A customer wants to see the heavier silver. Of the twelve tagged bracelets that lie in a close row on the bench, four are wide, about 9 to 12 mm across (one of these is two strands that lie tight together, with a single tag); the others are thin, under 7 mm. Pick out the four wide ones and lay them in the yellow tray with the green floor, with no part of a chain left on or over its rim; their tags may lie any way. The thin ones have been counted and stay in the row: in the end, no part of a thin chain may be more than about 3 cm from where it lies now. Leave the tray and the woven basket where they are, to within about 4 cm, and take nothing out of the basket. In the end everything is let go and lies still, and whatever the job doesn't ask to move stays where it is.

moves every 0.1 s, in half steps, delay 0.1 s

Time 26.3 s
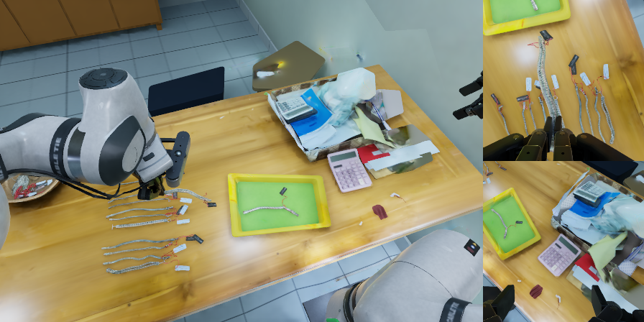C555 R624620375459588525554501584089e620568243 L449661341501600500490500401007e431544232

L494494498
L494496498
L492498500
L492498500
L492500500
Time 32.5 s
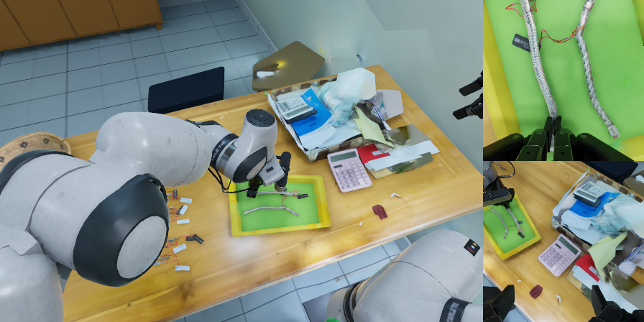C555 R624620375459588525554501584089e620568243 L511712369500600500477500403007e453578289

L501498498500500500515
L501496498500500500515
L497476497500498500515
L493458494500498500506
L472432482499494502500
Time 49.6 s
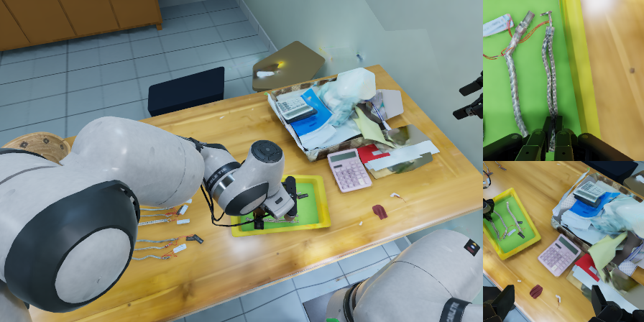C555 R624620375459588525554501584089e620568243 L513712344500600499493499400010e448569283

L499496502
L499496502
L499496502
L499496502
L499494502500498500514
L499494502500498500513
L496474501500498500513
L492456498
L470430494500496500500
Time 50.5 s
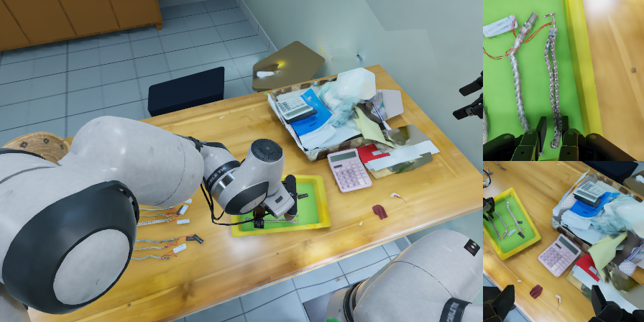C555 R624620375459588525554501584089e620568243 L514710345500600501493501400023e448568282

L448410486498494501500
L399406476495492503500
L361410470493492502500
L330432464493492502500
L316452460493492502500
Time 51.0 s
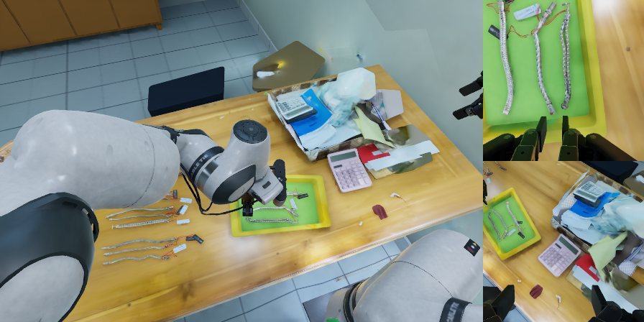C555 R624620375459588525554501584089e620568243 L502696349501600503496503400023e442559273

L313474455493492502500
L320488455496492501500
L327498457496492499500
L332506464498492499500
L333512468501492498500
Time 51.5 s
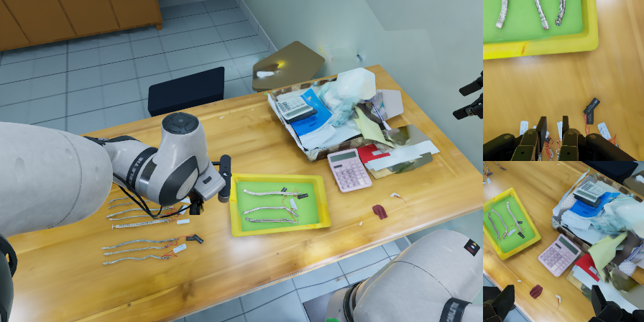C555 R624620375459588525554501584089e620568243 L467691345499600500501500400023e433551260

L336516471501492498500
L337520474501492496500
L339522476501492496500
L343526477501492496500
L346528480499492498500
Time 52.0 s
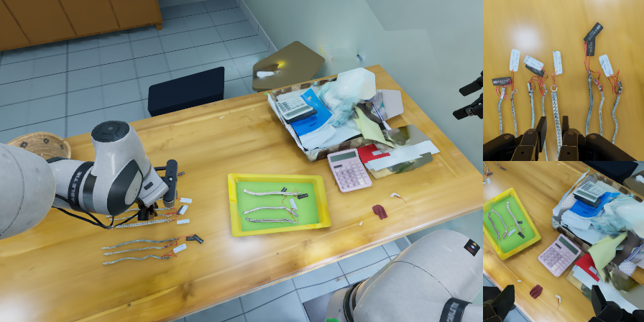C555 R624620375459588525554501584089e620568243 L433694343499600500506500400023e427549256

L364528481499494498500
L382530486
L407532490
L427534493
L451530497
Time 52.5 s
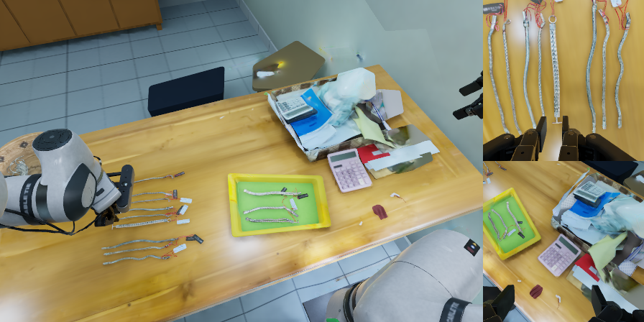C555 R624620375459588525554501584089e620568243 L407697340498600500509500400023e421549256

L468526502
L486520505
L496516507
L500514506
L500514506
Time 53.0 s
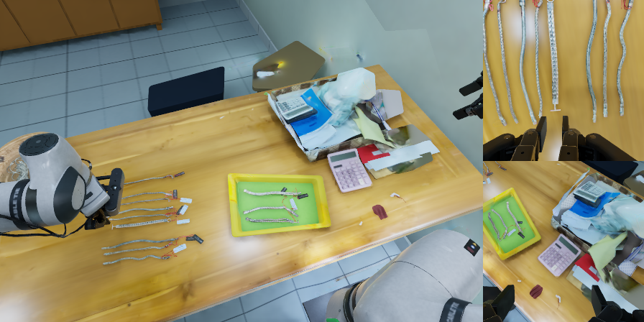C555 R624620375459588525554501584089e620568243 L401699339499600500509500400023e419550257

L500514506
L500512506
L501510504
L501506502
hold
hold
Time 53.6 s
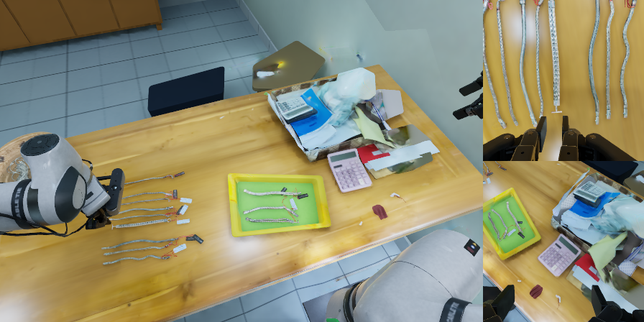C555 R624620375459588525554501584089e620568243 L401701340500600499509499400023e418551259

hold
L501496498
hold
L501496498
L501496498
L501496498
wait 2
L513506499
L527516501
L541532502
L553548504
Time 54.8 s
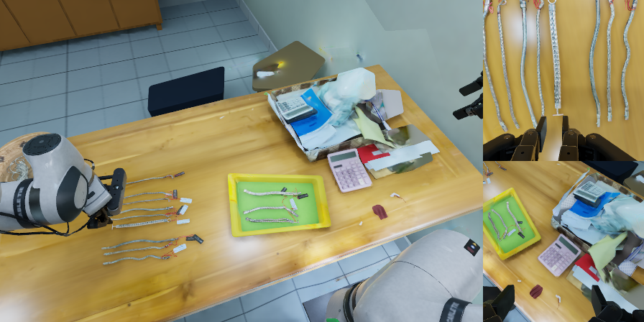C555 R624620375459588525554501584089e620568243 L403701341500600500508500400023e418552260

L545560501
L533566500
L519562499
L506554500
L500544500
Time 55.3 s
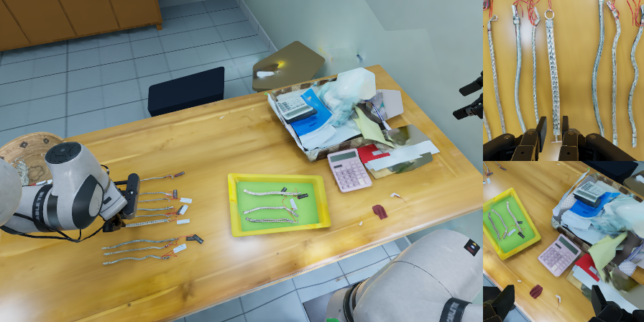C555 R624620375459588525554501584089e620568243 L410710341501600500508500400023e417554266

L498536501
L499528504
L498522506
L500518506
L498518506
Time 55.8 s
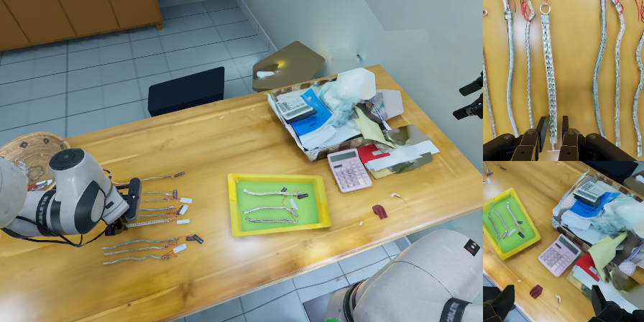C555 R624620375459588525554501584089e620568243 L410713340501600500508500400023e415556269

L498516506
L499516504
L499514504
L499514504
L501512504
L501510504
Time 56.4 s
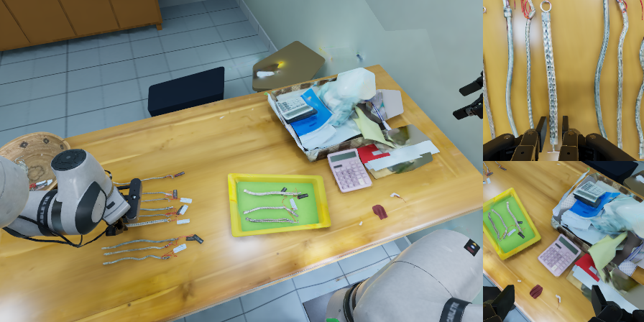C555 R624620375459588525554501584089e620568243 L409714341500600500509500400023e415557270

L501506502
hold
hold
hold
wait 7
L499498498500498500478
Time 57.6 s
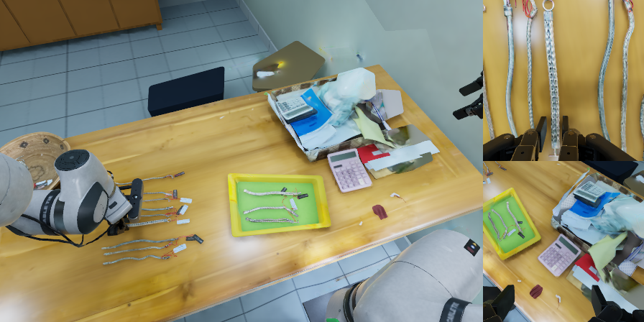C555 R624620375459588525554501584089e620568243 L410715341500600499509499400023e415558271

L499496498500498500478
L499496498500498500480
L499496498500500500490
L501486498500500500491
L501474498500500500491
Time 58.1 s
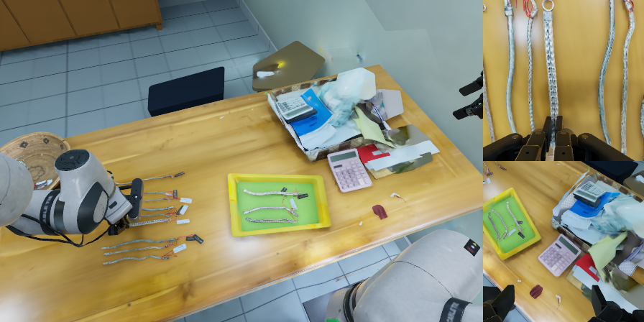C555 R624620375459588525554501584089e620568243 L410715341500600500509500400009e416557271

L502446499500500500491
L507422496
L519386491
L528360487
L543344484
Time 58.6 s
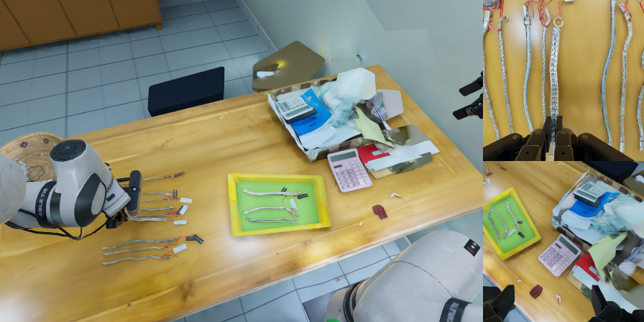C555 R624620375459588525554501584089e620568243 L410706344499600501510501401009e418554264

L554336483
L568340485
L578346487
L591356493497502495491
L598364497497502495491
